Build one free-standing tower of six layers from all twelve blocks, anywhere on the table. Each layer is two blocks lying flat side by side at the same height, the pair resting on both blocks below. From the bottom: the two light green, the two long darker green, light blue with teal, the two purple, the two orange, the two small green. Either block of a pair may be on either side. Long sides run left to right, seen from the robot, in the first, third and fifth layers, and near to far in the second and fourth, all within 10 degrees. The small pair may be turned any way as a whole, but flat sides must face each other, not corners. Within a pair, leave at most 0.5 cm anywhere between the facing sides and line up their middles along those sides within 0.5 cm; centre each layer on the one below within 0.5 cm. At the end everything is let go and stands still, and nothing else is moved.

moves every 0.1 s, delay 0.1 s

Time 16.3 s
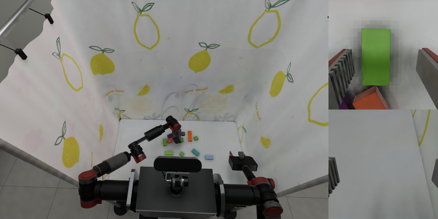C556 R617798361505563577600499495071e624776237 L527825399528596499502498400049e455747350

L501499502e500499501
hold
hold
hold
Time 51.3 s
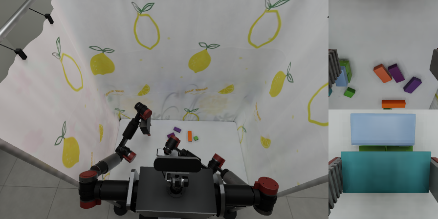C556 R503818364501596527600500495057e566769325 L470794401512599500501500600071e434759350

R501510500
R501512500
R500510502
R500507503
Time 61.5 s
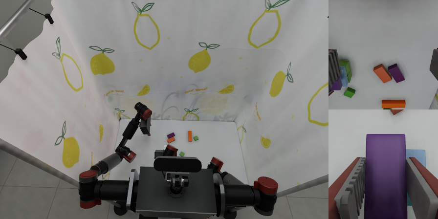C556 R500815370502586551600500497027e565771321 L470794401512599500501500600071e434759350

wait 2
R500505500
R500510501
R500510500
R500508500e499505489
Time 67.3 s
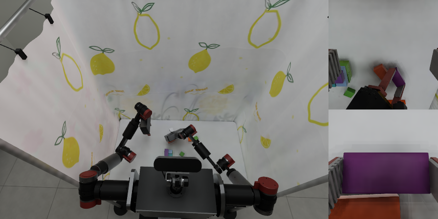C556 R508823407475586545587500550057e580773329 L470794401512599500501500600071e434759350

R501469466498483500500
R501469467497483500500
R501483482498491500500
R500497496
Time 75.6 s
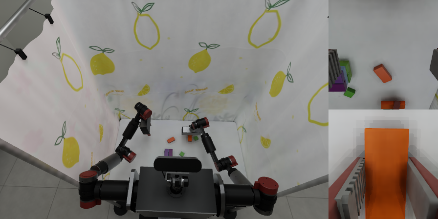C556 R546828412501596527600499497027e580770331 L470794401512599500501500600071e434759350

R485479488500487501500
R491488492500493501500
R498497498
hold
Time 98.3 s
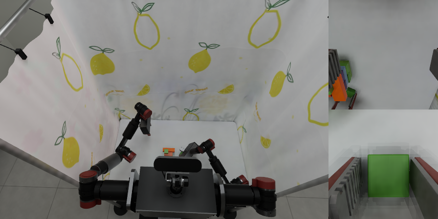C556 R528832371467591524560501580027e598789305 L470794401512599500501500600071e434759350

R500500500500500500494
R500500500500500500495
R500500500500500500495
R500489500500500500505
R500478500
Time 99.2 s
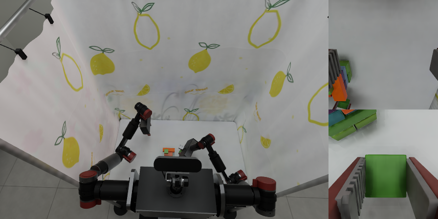C556 R524817371463591517544501590027e595784315 L470794401512599500501500600071e434759350

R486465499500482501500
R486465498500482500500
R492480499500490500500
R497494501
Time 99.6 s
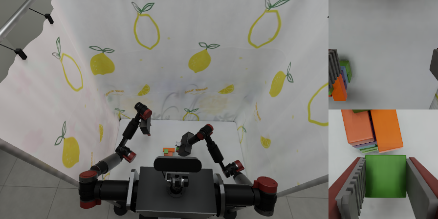C556 R518804370459591508522501598027e591778325 L470794401512599500501500600071e434759350

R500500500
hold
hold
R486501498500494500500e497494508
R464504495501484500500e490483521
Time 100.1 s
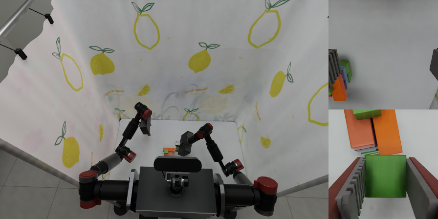C556 R517805370460591506519502598027e590776328 L470794401512599500501500600071e434759350

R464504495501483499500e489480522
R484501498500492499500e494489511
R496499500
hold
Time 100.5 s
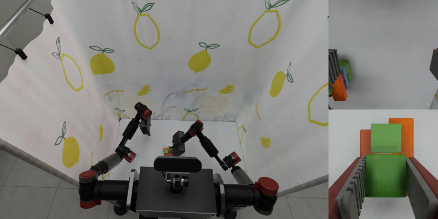C556 R507806369460591501503501600027e588772333 L470794401512599500501500600071e434759350

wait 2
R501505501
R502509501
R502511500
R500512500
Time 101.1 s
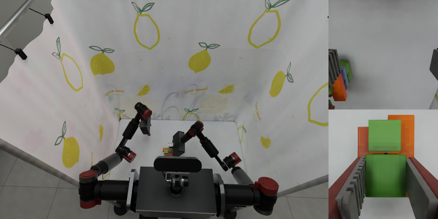C556 R507808369459591501503501600027e588773333 L470794401512599500501500600071e434759350

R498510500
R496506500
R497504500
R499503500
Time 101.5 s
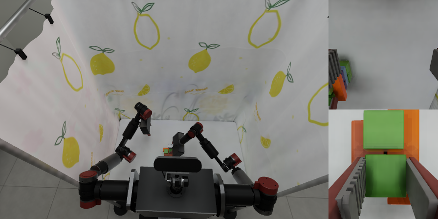C556 R507812369459591501503501600027e589774332 L470794401512599500501500600071e434759350

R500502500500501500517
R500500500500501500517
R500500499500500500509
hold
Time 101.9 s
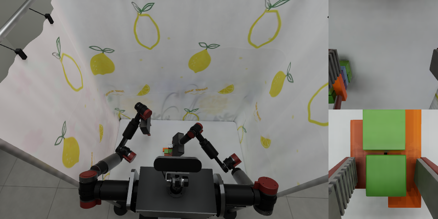C556 R507812369459591501504501600043e588773332 L470794401512599500501500600071e434759350

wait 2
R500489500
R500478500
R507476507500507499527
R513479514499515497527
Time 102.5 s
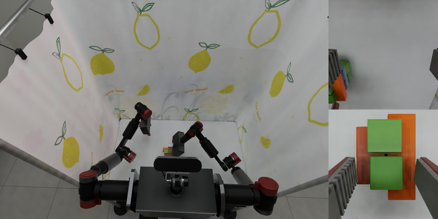C556 R508806370460592502508501600053e588772333 L470794401512599500501500600071e434759350

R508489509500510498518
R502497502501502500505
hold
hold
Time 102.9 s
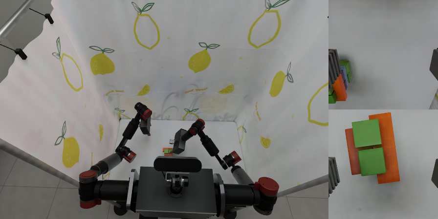C556 R510802372462592506517501598071e589770335 L470794401512599500501500600071e434759350

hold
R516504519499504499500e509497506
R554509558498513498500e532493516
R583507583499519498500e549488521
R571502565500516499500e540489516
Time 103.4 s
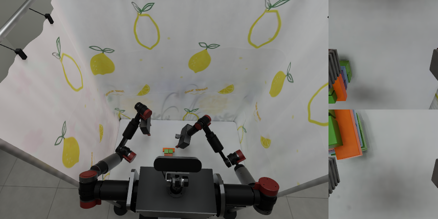C556 R531805392465593510533502594071e596769338 L470794401512599500501500600071e434759350

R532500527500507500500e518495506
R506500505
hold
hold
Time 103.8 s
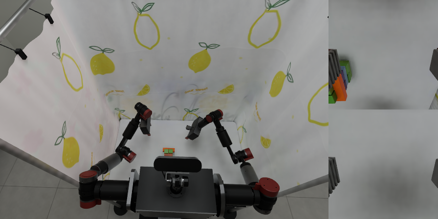C556 R540805399466593512539502592071e604767341 L470794401512599500501500600071e434759350

hold
hold
hold
hold
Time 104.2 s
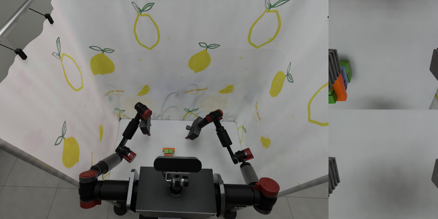C556 R540805399466593512539502592071e604767341 L470794401512599500501500600071e434759350

hold
hold
hold
hold
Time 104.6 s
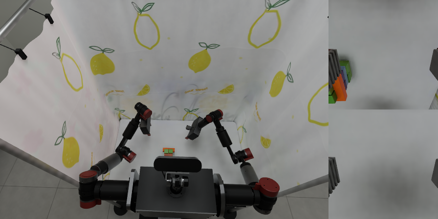C556 R540805399466593512539502592071e604767341 L470794401512599500501500600071e434759350

hold
hold
hold
hold
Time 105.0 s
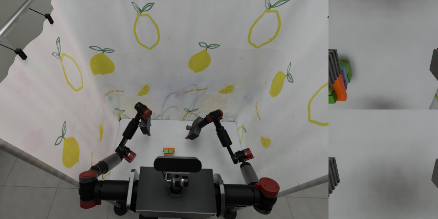C556 R540805399466593512539502592071e604767341 L470794401512599500501500600071e434759350

done
